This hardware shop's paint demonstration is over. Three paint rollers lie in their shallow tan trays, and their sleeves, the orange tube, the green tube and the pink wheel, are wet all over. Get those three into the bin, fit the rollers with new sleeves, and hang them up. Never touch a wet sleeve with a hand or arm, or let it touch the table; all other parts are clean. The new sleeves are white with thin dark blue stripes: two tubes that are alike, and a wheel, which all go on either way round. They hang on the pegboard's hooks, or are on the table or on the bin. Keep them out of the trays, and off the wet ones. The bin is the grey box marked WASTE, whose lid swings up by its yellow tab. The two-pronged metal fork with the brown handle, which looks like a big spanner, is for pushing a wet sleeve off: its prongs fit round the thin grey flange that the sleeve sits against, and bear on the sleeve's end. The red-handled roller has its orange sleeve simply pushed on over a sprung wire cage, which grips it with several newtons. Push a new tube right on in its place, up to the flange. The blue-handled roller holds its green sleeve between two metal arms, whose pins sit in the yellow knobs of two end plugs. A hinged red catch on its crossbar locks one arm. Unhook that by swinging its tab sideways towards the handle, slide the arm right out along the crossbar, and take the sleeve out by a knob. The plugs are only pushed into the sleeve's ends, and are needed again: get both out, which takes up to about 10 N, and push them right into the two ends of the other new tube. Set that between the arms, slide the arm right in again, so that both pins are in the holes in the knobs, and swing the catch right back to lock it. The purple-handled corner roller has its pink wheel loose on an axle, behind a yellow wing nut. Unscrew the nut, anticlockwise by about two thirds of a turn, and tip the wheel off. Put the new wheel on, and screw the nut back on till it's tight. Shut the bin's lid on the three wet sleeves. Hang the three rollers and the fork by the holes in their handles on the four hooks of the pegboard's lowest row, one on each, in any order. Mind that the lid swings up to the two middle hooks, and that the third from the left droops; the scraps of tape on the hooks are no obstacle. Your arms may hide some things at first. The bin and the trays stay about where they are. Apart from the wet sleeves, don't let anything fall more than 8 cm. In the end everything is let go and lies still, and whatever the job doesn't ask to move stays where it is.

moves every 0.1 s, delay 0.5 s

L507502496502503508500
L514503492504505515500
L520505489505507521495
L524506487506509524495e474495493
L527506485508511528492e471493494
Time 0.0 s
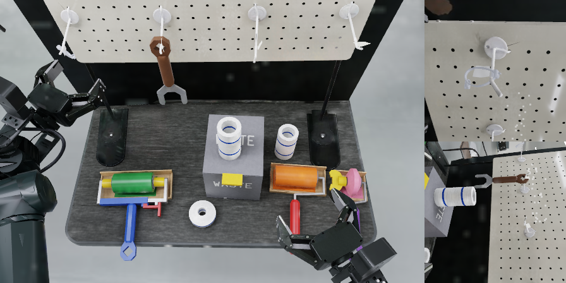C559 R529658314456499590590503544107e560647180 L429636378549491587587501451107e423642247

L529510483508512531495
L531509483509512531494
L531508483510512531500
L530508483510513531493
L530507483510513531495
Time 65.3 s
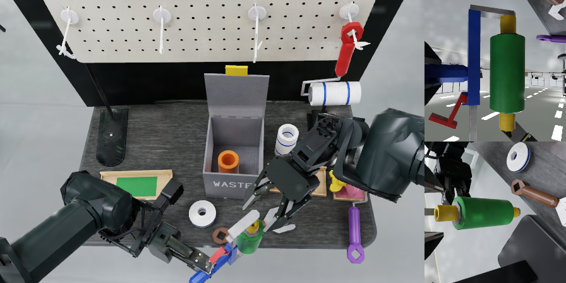C559 R509667304443569456564504424049e597599270 L489686286587504451504400500022e416628263

R500501499500500500478
R500501499500500500478
R500501499500500500478
R500494499
R501488499
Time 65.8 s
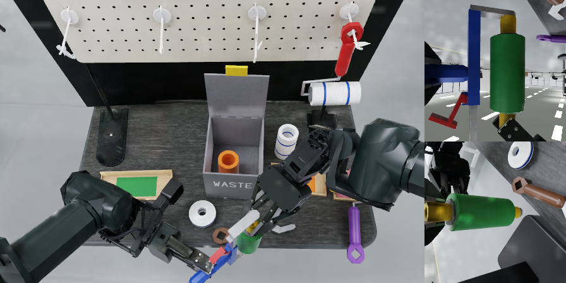C559 R507669302443569455565504424023e596601270 L489686286587504451504400500022e416628263

R508486506
R514488513
R519494519
R518497519
R515499516
R508499509
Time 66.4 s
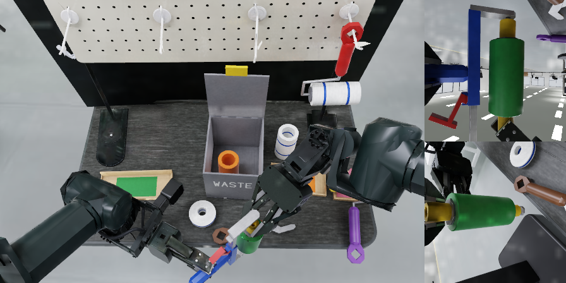C559 R508667302443569454565504424023e596600270 L489686286587504451504400500022e416628263

R506499507
R506499507
R507499508
R506499506
R505499506
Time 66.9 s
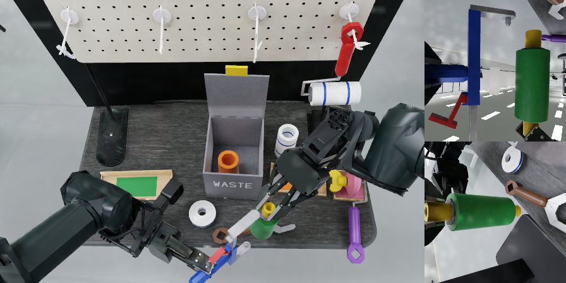C559 R516666309443569455565504424023e597599270 L489686286587504451504400500022e416628263

R505499506e498494504
R505499506e498493504
R506499506
R502498504
R500498502
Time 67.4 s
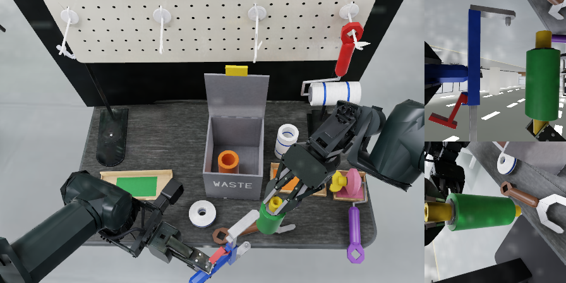C559 R519666311443569455565504424023e596599271 L489686286587504451504400500022e416628263

R500498501
R500498501
R500498501
R500498501
R500498501
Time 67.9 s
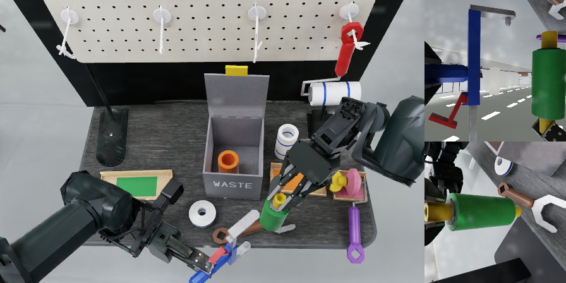C559 R521666313443569455565504424023e595598272 L489686286587504451504400500022e416628263

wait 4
L488495503505497505490
L476489506510494510490
L462487512515490514490
L459490513517489517490
L457499517517487522490
L458507521517485525490
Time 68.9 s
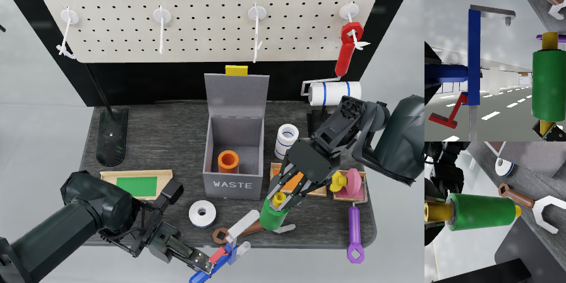C559 R521666313443569455565504424023e595598272 L488686286587508452508400497022e412627260

L460515524516485526490
L462521525515485526490
L466523524513485527490
L466524523512484527490
L471522524512483527490
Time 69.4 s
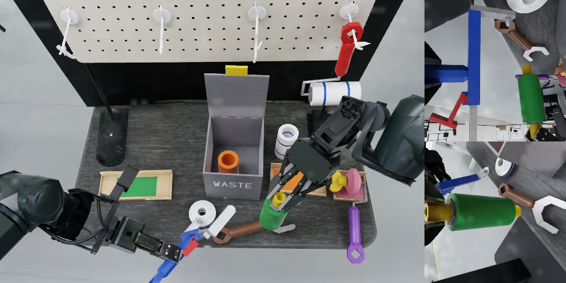C559 R521666313443569455565504424023e595598272 L468685295583552480547415476022e391622248

L474521523512483527490
L480517524512483526490
L483516525512483526490
L489521517509488518490
L495527510506493512490
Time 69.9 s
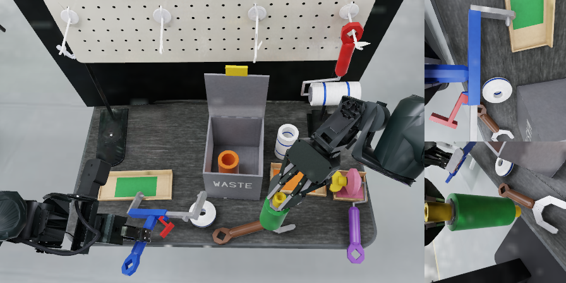C559 R521666313443569455565504424023e595598272 L448698309545588518589458480022e385621239

L495527503502497507490
L502523499
L501512500
L501504500
hold
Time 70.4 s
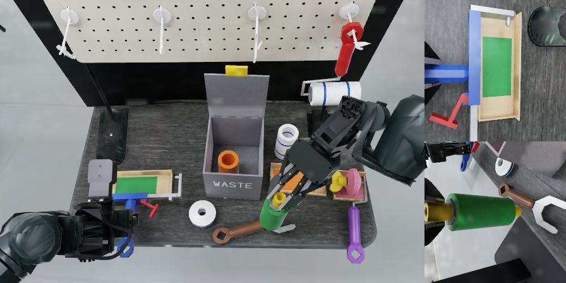C559 R521666313443569455565504424023e595598272 L437709320500591541600500501022e390628236

hold
hold
L501499501501500499524
L501499501501500499524
L500500499500500500521
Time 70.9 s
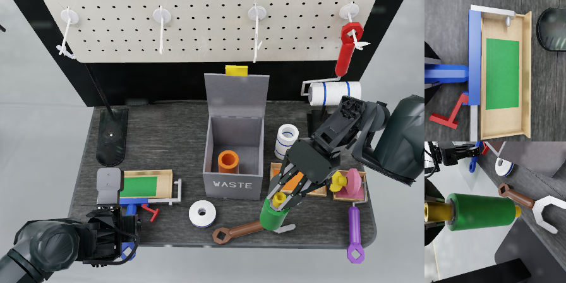C559 R521666313443569455565504424023e595598272 L437714320499592540600501501022e393631237

L498501499500500501506
hold
hold
hold
L499488493
L500476488
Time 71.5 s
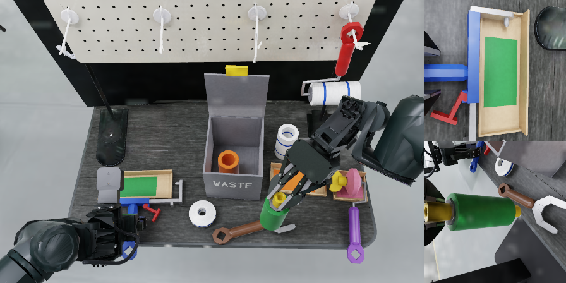C559 R521666313443569455565504424023e595598272 L438714321500591541600500501044e393631236

R499499503496504503490 L504466489501499494500
R499497506493508506490 L507462491502499489500
R498497512487515512490 L510469501503498482500
R497496516482520517490 L515478509504497477500
R499498518480522518490 L516481512504496475500
R499498517480521518490 L517481511503496474500
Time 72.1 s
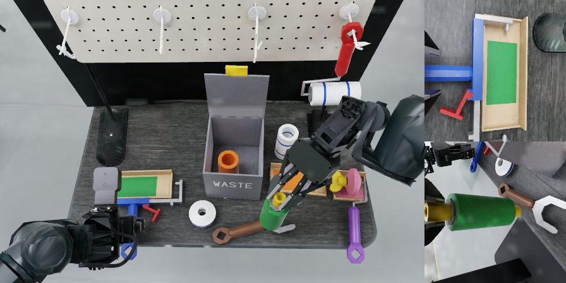C559 R520665313441567455563504423023e595599271 L439706317502591541600497502044e389628234

R498497518480521519490 L515480512504496473500
R498497518479520519490 L515480512504496473500
R498497517479520519490 L515481510504496473500
R498497518480520520490 L516480511505495473500e510514488
R499498518480520520490 L517480510504495472505e514518489
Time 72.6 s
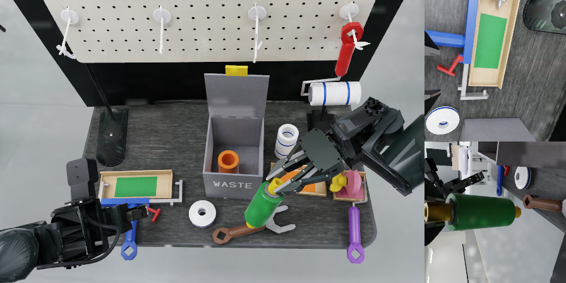C559 R519661323410528467531489406023e593609268 L450691322540577549587451504044e384625227

R498500518480520520490 L518480511504495471505
R498501518480520520490 L516480511505495472500
R497502517480519520490 L517479510505495472500
R498504518481519519490 L516480509505495473500
R498505519481519519490 L515481509504495474500
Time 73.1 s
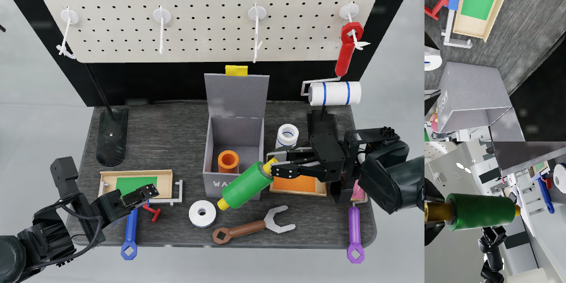C559 R518658332401490496507462408023e591619263 L458680327566547558556417503046e387629223

R498506516484516516490 L515484510503495478500
R499505515487514514490 L516485511503496481500
R500502509493508508490 L518490514502498489500
R498501501498502502490 L518496515501500496500
L511497510
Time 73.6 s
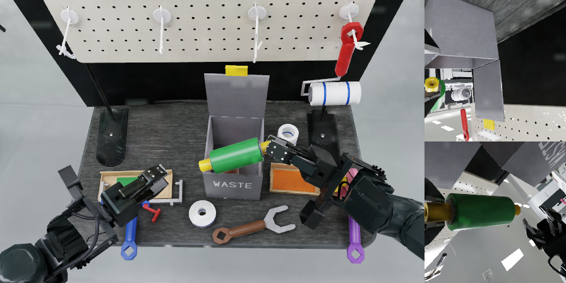C559 R518658343416463540495432427023e589628256 L467669332575505566510401496049e396637222

L504498504
hold
hold
hold
L507500506
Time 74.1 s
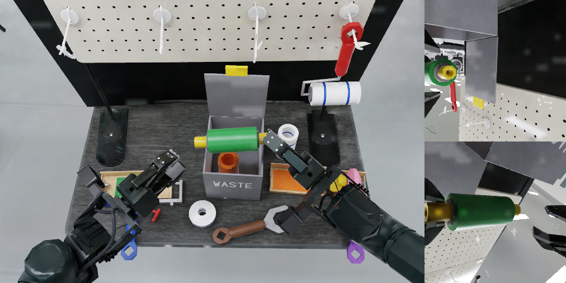C559 R518659347426459554495423436023e587632252 L474664338572490569493400493049e405642225

L514500512499501499500
L517499514
L515498514500501499500
L513498512
L511498510
L510498509
L510499509
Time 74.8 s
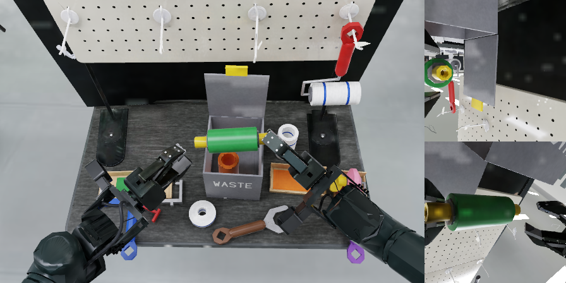C559 R518659347427460554495423436023e587632252 L478664342572490568492401494049e408643229

L506499506500500500460
L502500503500500500460
L500501501500500500461
L501500500500500500478
L501500500500500500478
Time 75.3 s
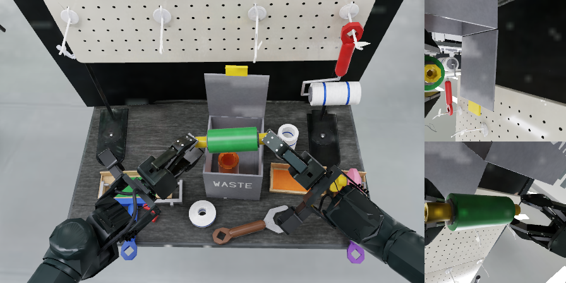C559 R518659347427460554495423436023e587632252 L483664347573489568491401494049e412644235

L500500500500500500478
R505500500 L496500500
R509499500 L491501500
R512499500 L487501501
R511499501 L487502502
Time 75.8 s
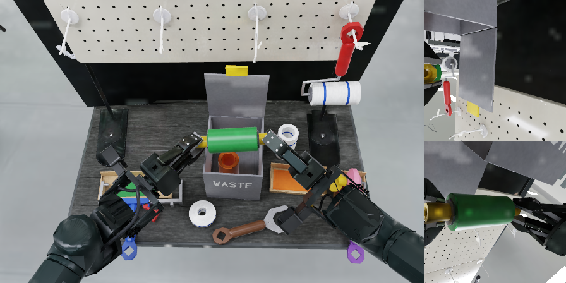C559 R518659347427460555495423436023e587632252 L484664348573489568491401494022e413644236

R508499500 L490501501
R507499500 L491500501
R508499500 L490500501
R507499500 L491500501
R505500500 L493500501
L496499501
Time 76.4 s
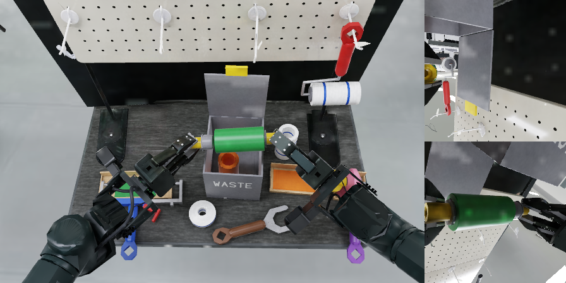C559 R522659347426460554495423436023e589632252 L480664347573489567491401494022e411643236

L497499501
L498499501
L498499501
L498499501
L498499501
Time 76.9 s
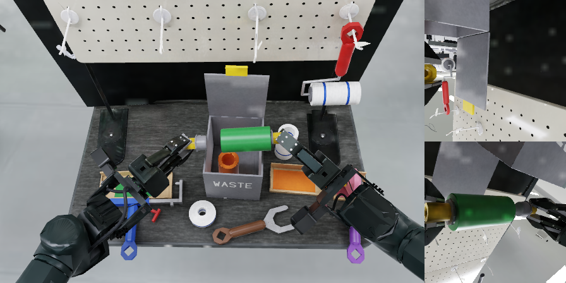C559 R525659347426459554495424436023e590631251 L478664347573490568491401494022e410642236

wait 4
L496505503501501508490
L493509507501502516490
L489511511503502522490
L488512512504503525490
L488515514504503529490
L489517515504504531490
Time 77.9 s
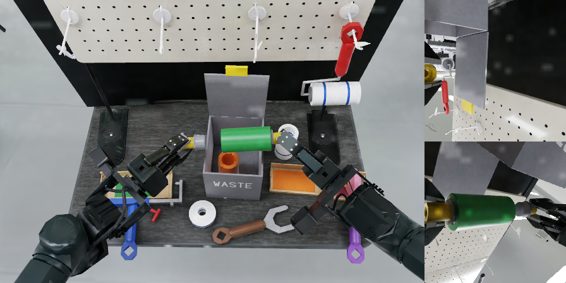C559 R525659347427460554495423436023e590631251 L476666348574495567499400494022e408641237

L494519515504504532490
L497522515504504534490
L501523514504504533490
L503523514505504533490
L505524512505504533490
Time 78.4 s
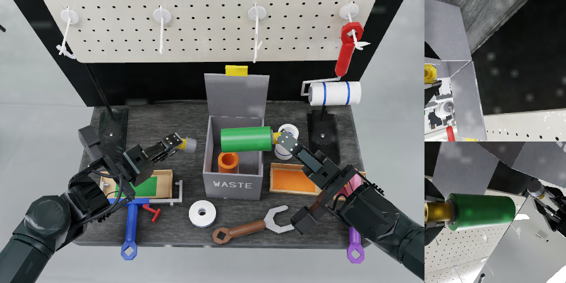C559 R525659347427460554495423436023e590631251 L470674354572525564542410488022e404636243

L506524511504504532490
L504524512504504532490
L503523512505504533490
L504526509503503524490e529502514
L506529505502502514490e528506508
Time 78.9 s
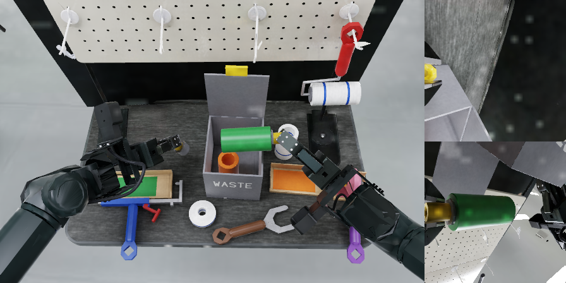C559 R525659347427460554495423436023e590631251 L467688361548560564586453480022e406631253

L503528501500500506490
L503523498
L502511500
L503504499
L503500500
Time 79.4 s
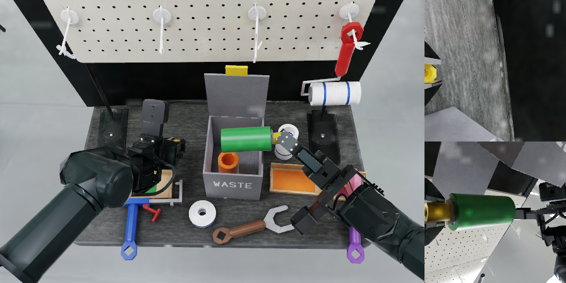C559 R525659347427460554495423436023e590631251 L466702367518573566597499474022e417630262

L503500500
L503500500
L503500499
L503500499
L503499500
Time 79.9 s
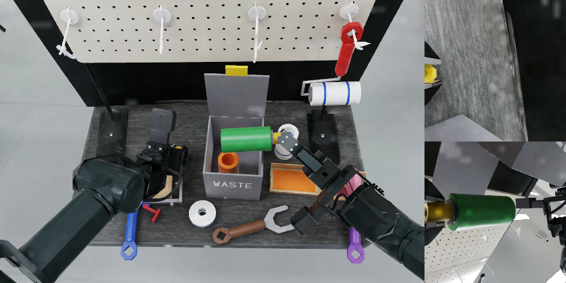C559 R525659347427460554495423436023e590631251 L467707367518573566597500474022e421631262

L502500500
L502500499
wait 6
L500500500500500500524
L500500500500500500524
L500500500500500500521
L500500500500500500506
hold
hold
hold
L498491492
L496481483
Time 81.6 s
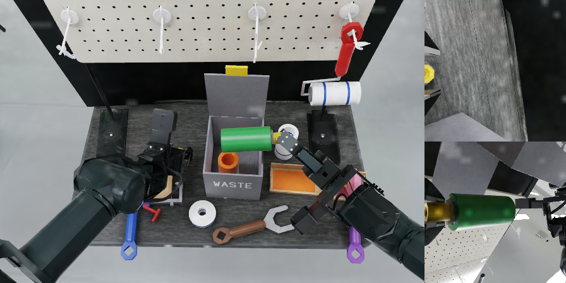C559 R525659347427460554495423436023e590631251 L467707367518573566597500474044e418631261

L496477473499505501500
L500477465498509502500
L505488456495518505500
L510500449492527507500
L517504450492528508506
L524501454493526508506
L534500458494524507507
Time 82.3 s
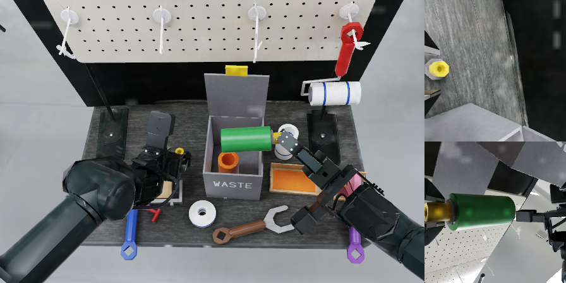C559 R525659347427460554495423436023e590631251 L467698354523576562593501464044e410629258

L537500462494523507500e513497514
L541500468494522506500
L543499474495521505500
L538499482496518505500
L534500487497516505500
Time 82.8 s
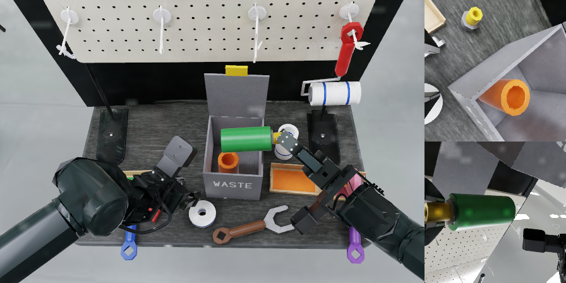C559 R525659347427460554495423436023e590631251 L477700331534586539570504429051e404624259

L529499491498514504500
L525499492498512504500
L521499494498510504500
L520499494498509503500
L510499497499505502500
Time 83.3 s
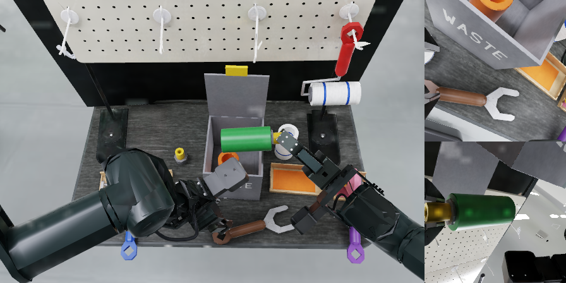C559 R525659347427460554495423436023e590631251 L497700319536592518541502409053e415622268

L503500500
hold
hold
hold
hold
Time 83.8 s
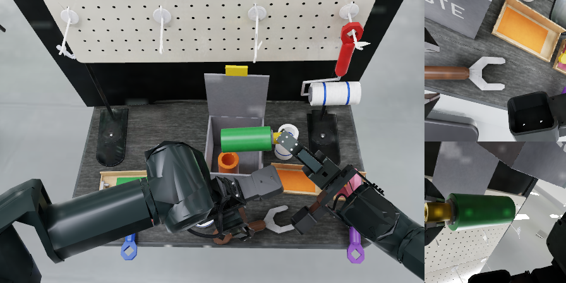C559 R525659347427460554495423436023e590631251 L507700315534594509525500403053e425619274

L505513502
L510526503
L510530500
L509528499
L508523500
L507521499
L504513500500500500460
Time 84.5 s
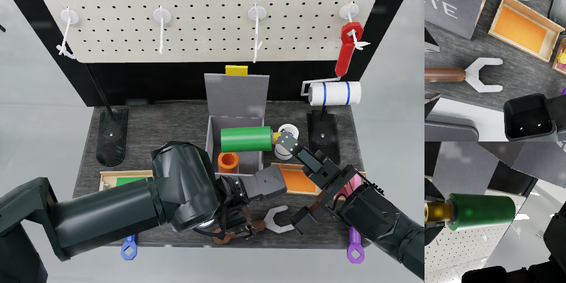C559 R525659347427460554495423436023e590631251 L509704317533594510526501403053e428619274

L501505499499500500460
L500501499500500500460
L500500500500500500477
L500500499500500500478
L500500499500500500478
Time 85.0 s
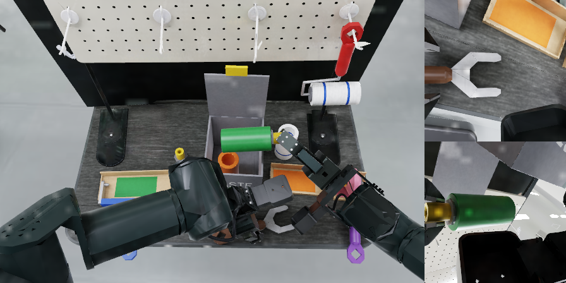C559 R525659347427460554495423436023e590631251 L513715317533594509525500403042e435623273

L500500500500500500478
L500485500
L500470500
L502460504
L501459504
L501475503
L501490504
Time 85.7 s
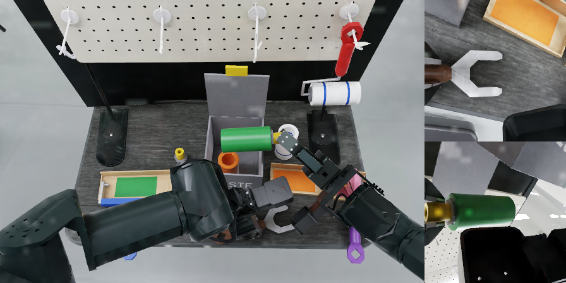C559 R525659347427460554495423436023e590631251 L512714316532594508525499403022e435622273

hold
hold
hold
hold
hold
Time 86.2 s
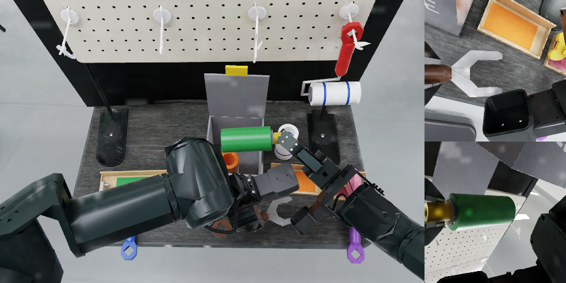C559 R525659347427460554495423436023e591631251 L513700316533594508525500403022e431618276

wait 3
R498498502500499496490 L492491498500500499490
R497497503499499492490 L485482496500501498490
R495494504499498490490 L479476498501502498490
R492494504499497489490 L479474499501503497490
R489493506499498486490 L476472501501503497490
R486492508499499483490 L474469504501502497490
R480489510499499478490 L470466511
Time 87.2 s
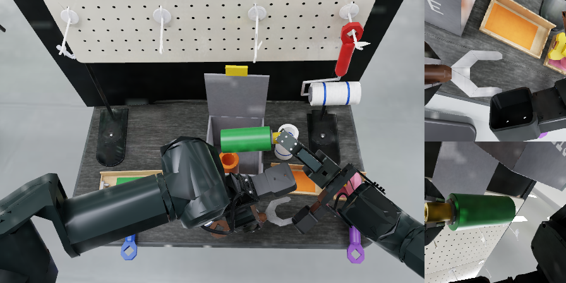C559 R525659348424464555490423437023e592629252 L510697315534594508525499403022e426617275

R476487512500499474490 L466464518501500498490
R475484513501499472490 L462466526502498499490
R475485514500499471490 L460469531502497500490
R475484514501500471490 L460472533502495501490
R475483514502500470490 L459474535502494502490
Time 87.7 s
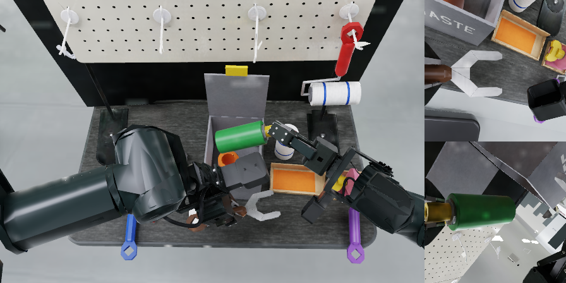C559 R519658352416492554468427439023e598621255 L497683316539592507521499402022e411609274

R470484510502500469490 L461475536501495502490
R469483511503502468490 L462476536501495503490
R467486510502502468490 L464479535502496503490e495488500
R467488509502501469490e450477534 L466480534502497502490e497490500
R478506508502501479490e459493521 L484497528
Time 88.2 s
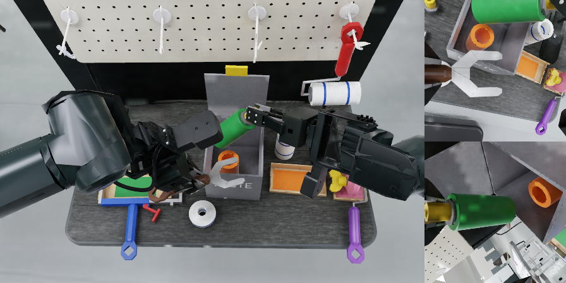C559 R509653359425537555434455441023e598606265 L478668330538592511526501403022e400598273

R487522506501501490490 L498513526
R500537502499501495490 L512525517
R499538499 L515527514
R501533499 L515524510
R499528498 L512521508
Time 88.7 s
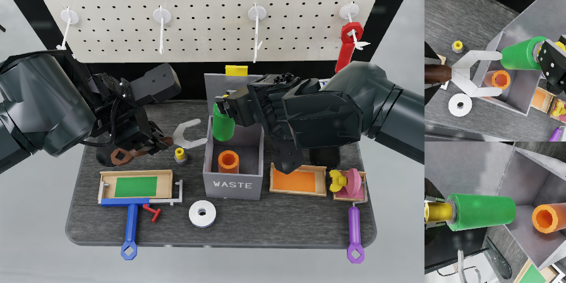C559 R494649364455566560418497442023e583596279 L462659347535592516532505405022e399593274

R499516498 L506513504
R499507498 L502506501
hold
hold
hold
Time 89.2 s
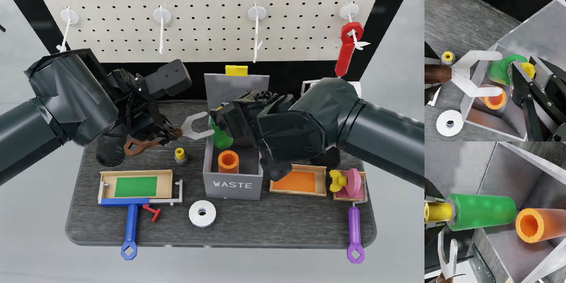C559 R494665365459569560418500443023e577600280 L468670354535592516532504405022e407596278

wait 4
L503500500
L506499501
L506499502
L506499502499499501490
L506499502
L507498502
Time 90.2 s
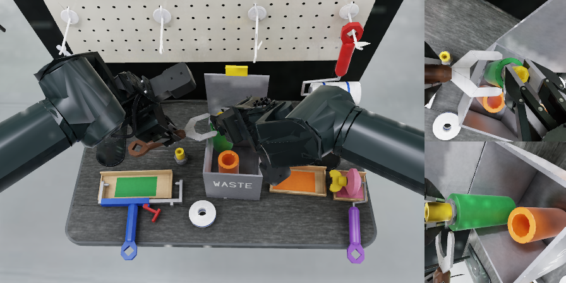C559 R494666365459569560418500443023e576602280 L469671355535593515531504405022e410597279

L505499502
L506499502
L505499502
L505500502
L506501503
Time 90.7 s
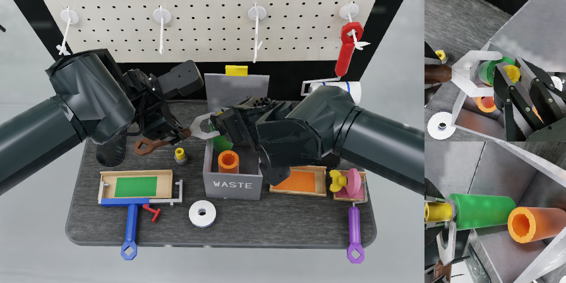C559 R494666365459569560418500443023e576602280 L472671355534593515532503405022e412597280

L507502502
L507501502
L506500503
L505500502
L505500502
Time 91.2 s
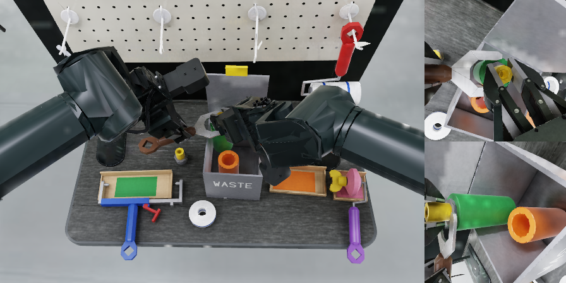C559 R494666365459569560418500443023e576602280 L475671356534593514532503405022e415597281

L506499503
L506499502
L503499501
hold
hold
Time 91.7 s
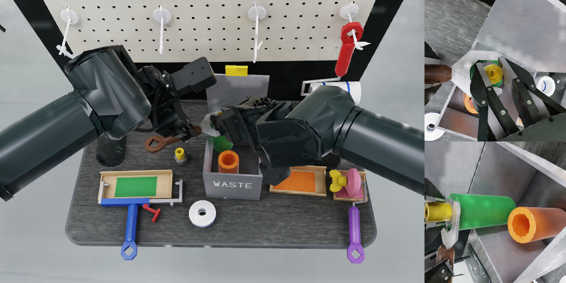C559 R494666365459569560418500443023e576602280 L478672357534593514532503405022e418597282

hold
L500504501500500501490
L500509501
L500510500
R498499499 L498508500
R498497500 L497508500
R498497500 L498510500
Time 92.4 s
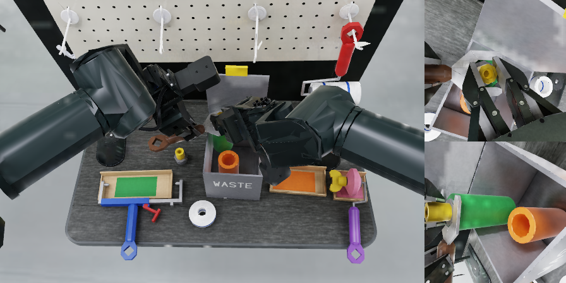C559 R494667365459569560418500443023e576602280 L479672358533593514532503405022e420598283

R499497501 L498511499500500502490
L500509499
L500506499
L499504500
L499502500
